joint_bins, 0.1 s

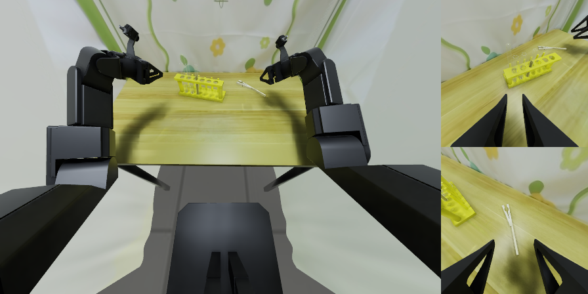R joints -47 14 7 -61 -28 33 63, 768 -191 102, 62 42 -66, 56 -83 0, 69. L joints 38 -27 -2 78 47 -36 -66, 694 262 155, 67 -52 -53, -61 -79 0, 26. Torso joints 120. Base. Camera 217 26 426, 49 -1 -87, 0 -100 1

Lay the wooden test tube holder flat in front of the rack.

128 128 128 128 128 128 128 174 128 128 128 128 128 128 128 68 128 128 128 128
